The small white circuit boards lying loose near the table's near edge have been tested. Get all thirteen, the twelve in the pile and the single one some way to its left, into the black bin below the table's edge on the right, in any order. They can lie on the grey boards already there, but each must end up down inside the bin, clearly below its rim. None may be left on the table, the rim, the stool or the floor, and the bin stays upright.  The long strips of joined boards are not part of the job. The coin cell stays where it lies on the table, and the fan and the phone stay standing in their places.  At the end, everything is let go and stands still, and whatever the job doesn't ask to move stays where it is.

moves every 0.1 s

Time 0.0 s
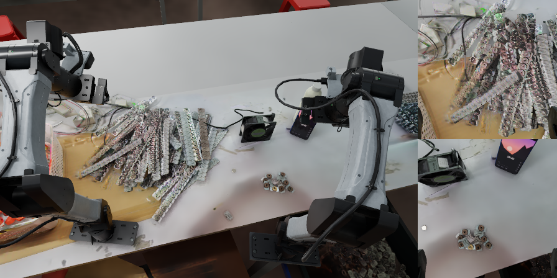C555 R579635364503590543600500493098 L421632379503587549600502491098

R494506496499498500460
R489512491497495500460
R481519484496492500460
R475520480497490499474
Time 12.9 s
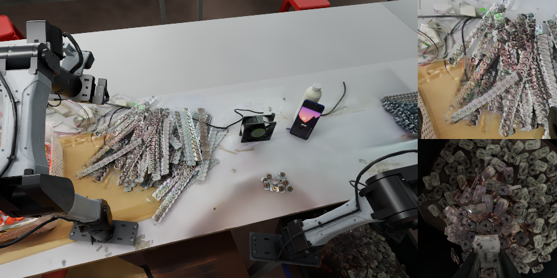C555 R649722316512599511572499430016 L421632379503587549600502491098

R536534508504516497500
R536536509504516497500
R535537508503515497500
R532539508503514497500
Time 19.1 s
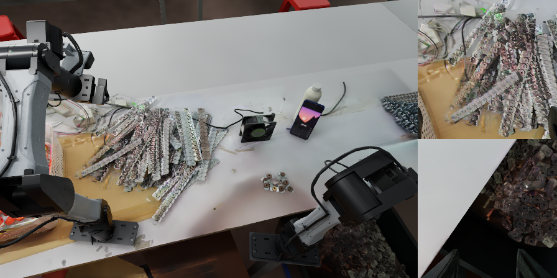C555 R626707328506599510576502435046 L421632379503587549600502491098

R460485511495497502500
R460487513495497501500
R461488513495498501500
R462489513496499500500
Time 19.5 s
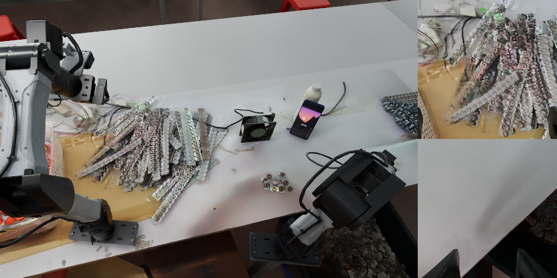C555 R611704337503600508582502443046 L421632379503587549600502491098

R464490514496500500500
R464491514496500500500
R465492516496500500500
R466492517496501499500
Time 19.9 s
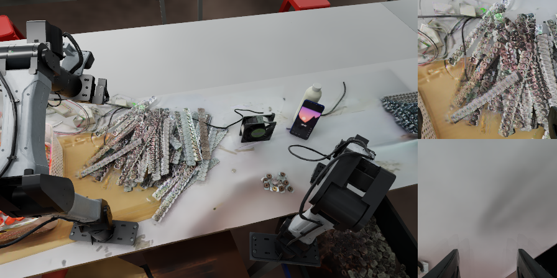C555 R598703344500600505586503449046 L421632379503587549600502491098

R468491518496501499500
R470491520497501499500
R472491522497502498500
R473492521497502498500
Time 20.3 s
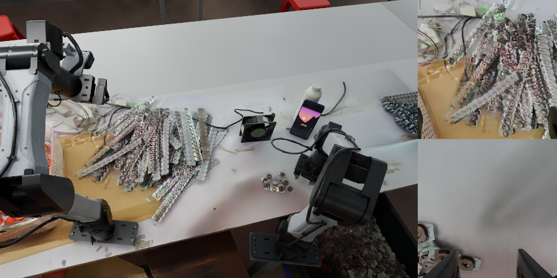C555 R586703352498600502589503454046 L421632379503587549600502491098

R483493515498503498500
R488493512498504498500
R490493510498503498500
R488493511498502498500
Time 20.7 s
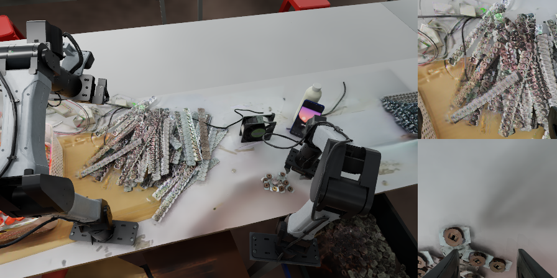C555 R579702357497600500589503454046 L421632379503587549600502491098

R490493510
R495494507499502498500
R497494506499502498500
R497494505
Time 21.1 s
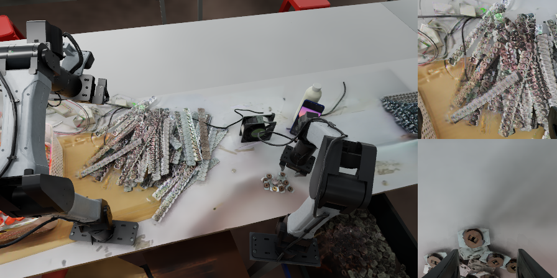C555 R576703359497600499589502454046 L421632379503587549600502491098

R497493506
R497493506
R498493506
R499494505500501498500
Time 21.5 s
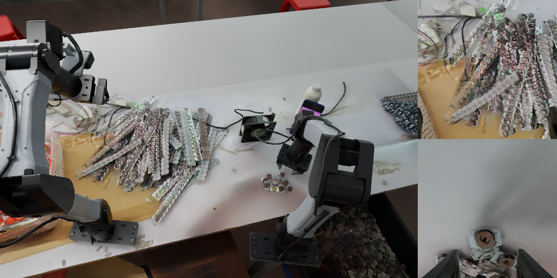C555 R574702360497600499589502454046 L421632379503587549600502491098

R500494504
R501494503
R502493503
R503493502
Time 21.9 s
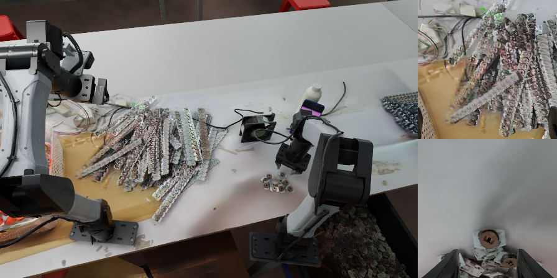C555 R573702361497600499589502454046 L421632379503587549600502491098

R504493502
R503494502
R503493502
R503494502
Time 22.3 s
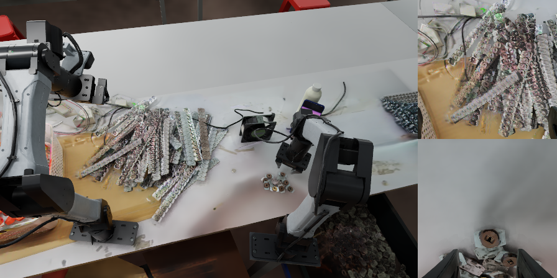C555 R573702361497600499588502453046 L421632379503587549600502491098

R503496501
R502498499
R502499499
hold
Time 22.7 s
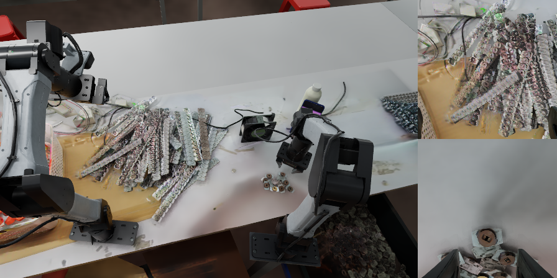C555 R574701361498600498588501453046 L421632379503587549600502491098

hold
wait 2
R499503500500495500500
R498507499500490500500
R497513497500485500500
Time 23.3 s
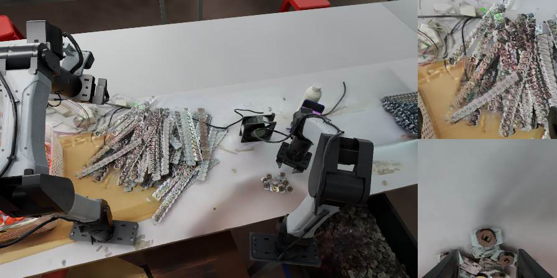C555 R574701361498600498590500456046 L421632379503587549600502491098

R496519496500481500500
R496522494500483500500
R497521496500486500500
R498516499500491500500
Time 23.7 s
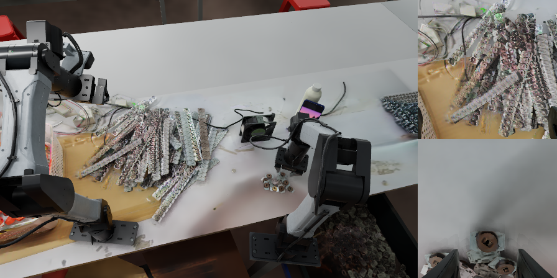C555 R573705359499600498595500468046 L421632379503587549600502491098

R499512500500494500500
R499510499499496500500
R499510497499497500500
R499510496498497500500
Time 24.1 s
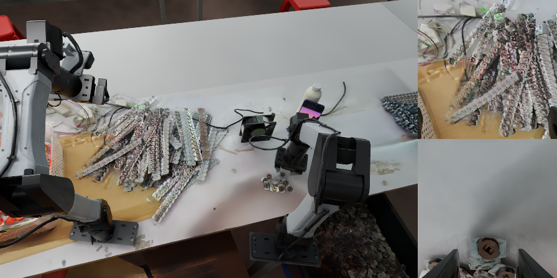C555 R573706360499600499596500471046 L421632379503587549600502491098

R499510495498497501500
R499511496498498501500
R499511498
R499510500
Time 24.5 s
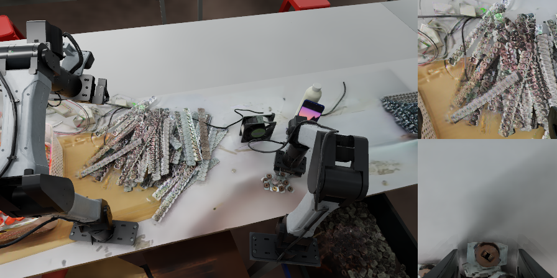C555 R573709359499600497596500472046 L421632379503587549600502491098

R499509501
R499506501501500500476
R500505501501500500476
R499505500500500501487
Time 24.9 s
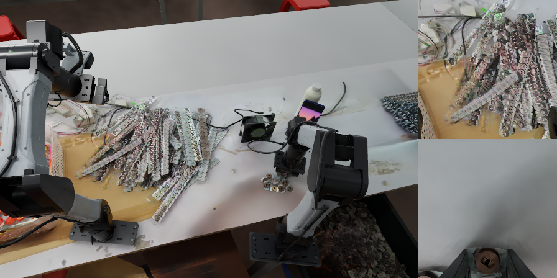C555 R573710359500600498596500473030 L421632379503587549600502491098

R499504500500500501493
R499504500500500501493
R499504500500500501493
R499497500
R499491499
R501481499
R502471500
R506467500
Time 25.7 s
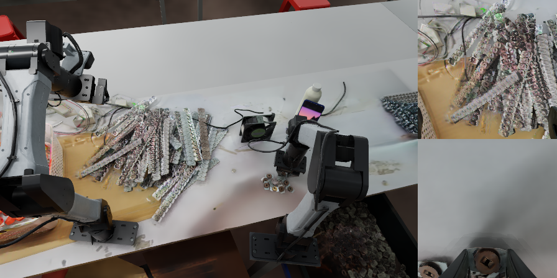C555 R573707359499600497596500474030 L421632379503587549600502491098

R510467500
R508477497
R505485496
R501489498
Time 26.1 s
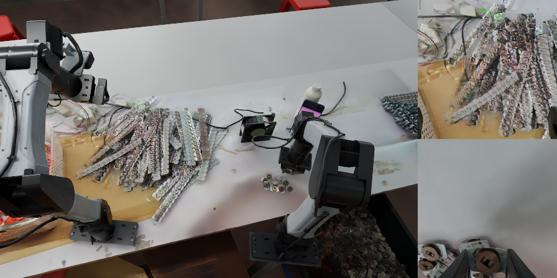C555 R575703358499600497596500474030 L421632379503587549600502491098

R501490500
R501490502
R501490503
R501491504
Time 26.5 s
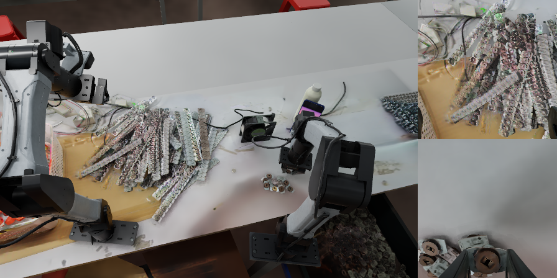C555 R575702358499600497597500474030 L421632379503587549600502491098

R501494503
R500498501
hold
hold
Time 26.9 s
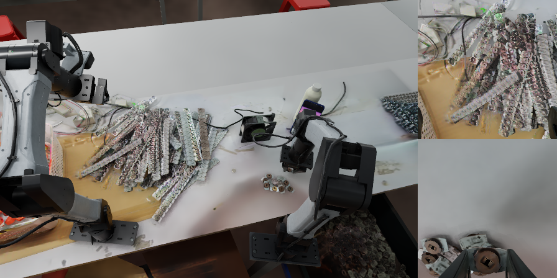C555 R575700359500600498596500473030 L421632379503587549600502491098

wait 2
R509500494501501500490
R519500488501503500490
R529501480502504499504
R532504474501504499500
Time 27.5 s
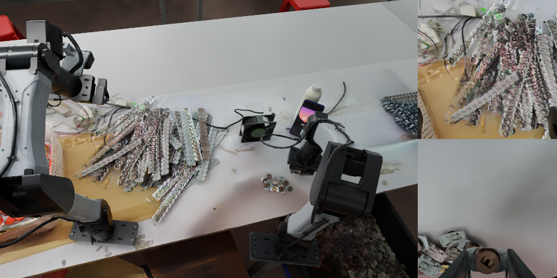C555 R582699355500600500595500468030 L421632379503587549600502491098

R533506473501503499490
R533506474501502499490
R534506474502502499504
R533506475502502499500
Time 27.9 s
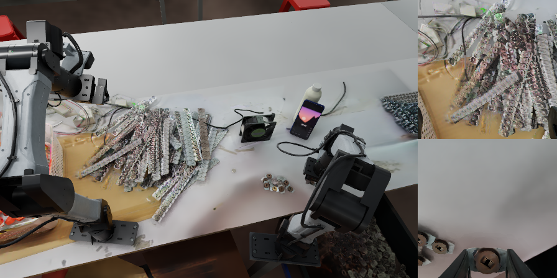C555 R594699345501600501592500460030 L421632379503587549600502491098

R533507475503502499490
R532507477503502499490
R532508477503502500504
R532509479503502499500
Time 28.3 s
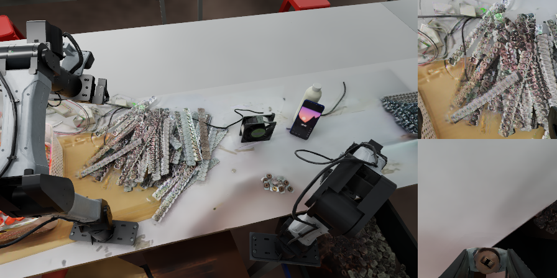C555 R605699337502600503588499453030 L421632379503587549600502491098

R533511480504502499490
R533513481503502500490
R534517482503503501504
R535518484503504500500
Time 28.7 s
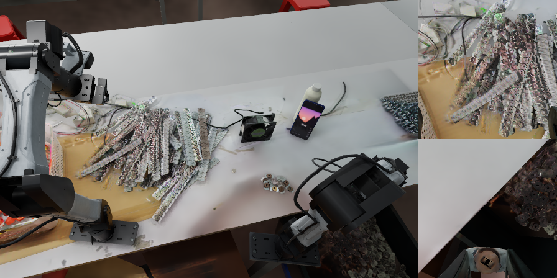C555 R617702327503600505584500445030 L421632379503587549600502491098

R539515488504504499490
R543515492505504497490
R544517494505504497504
R543520495504505497500
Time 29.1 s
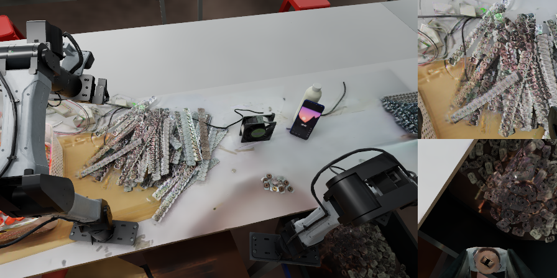C555 R629706321505600507579500438030 L421632379503587549600502491098

R542523496504506497490
R543524497504506497490
R542526497504507497504
R542528499504507497500
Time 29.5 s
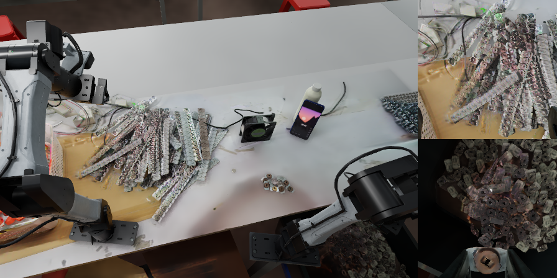C555 R641713317507599508573500432030 L421632379503587549600502491098

R541531500505507496490
R539532501505508497490
R537535501505508497504
R537536503504509497500
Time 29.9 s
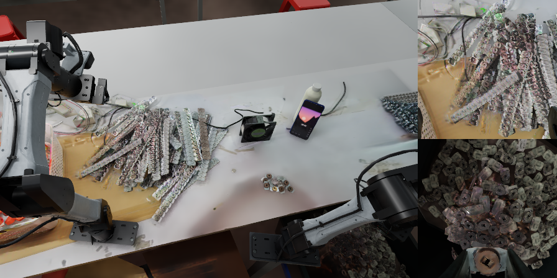C555 R652722316510599510569500427030 L421632379503587549600502491098

R535538503504509496490
R533540504504510496490
R531542503504510497504
R531543504504510497500
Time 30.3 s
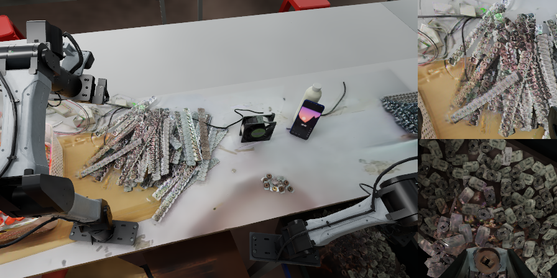C555 R662733315514599510563499422030 L421632379503587549600502491098

R530544504504509496490
R527545505504509496490
R525546504504509497504
R523548505504508497500
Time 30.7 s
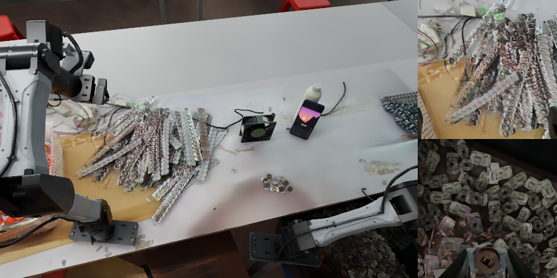C555 R670745316517598511557499418030 L421632379503587549600502491098

R521547505504508497490
R517545505504507497490
R512537504504506498504
R510532504504504498500
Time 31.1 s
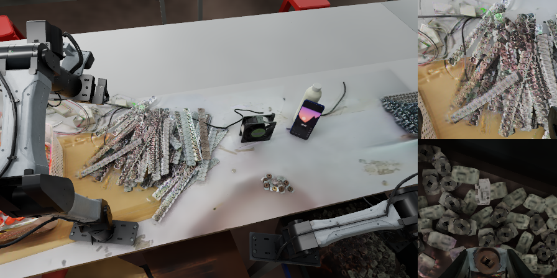C555 R675756316519597511554499416030 L421632379503587549600502491098

R508528503503503498490
R506527503503502498490
R502526503503502499504
R500525502502502500500
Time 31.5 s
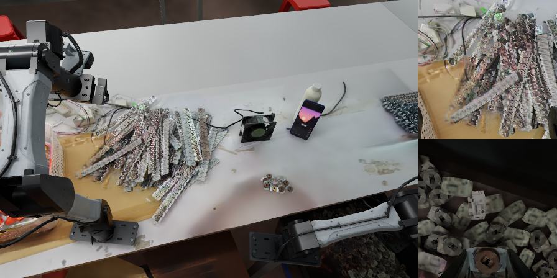C555 R678761316522597512553499415030 L421632379503587549600502491098

R499521502502502500490
R499519502502502500490
R499519502502502500504
R498522502502502500500
